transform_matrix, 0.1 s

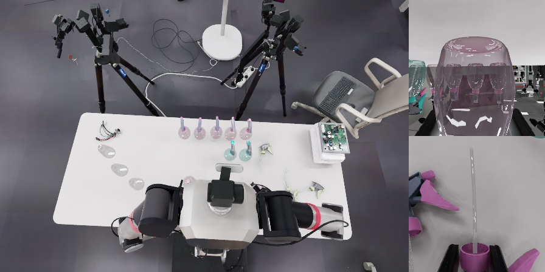R 103 -261 34, 40 31 -86, 68 -74 5, 29. L 134 151 100, 89 -12 -43, 13 99 0, 70. Camera -6 52 1386, 32 2 -95, 5 -100 0
right matrix: 0.617 0.675 0.404 0.103 0.603 -0.736 0.309 -0.261 0.506 0.053 -0.861 0.034; gripper: 0.029
left matrix: -0.427 0.133 0.895 0.134 0.055 0.991 -0.121 0.151 -0.903 -0.002 -0.430 0.100; gripper: 0.070

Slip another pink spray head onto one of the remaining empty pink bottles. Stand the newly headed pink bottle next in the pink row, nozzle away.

right matrix: 0.616 0.676 0.404 0.104 0.604 -0.735 0.309 -0.261 0.505 0.054 -0.861 0.048; gripper: 0.000
left matrix: -0.430 0.130 0.893 0.133 0.055 0.991 -0.118 0.151 -0.901 -0.002 -0.434 0.113; gripper: 0.029
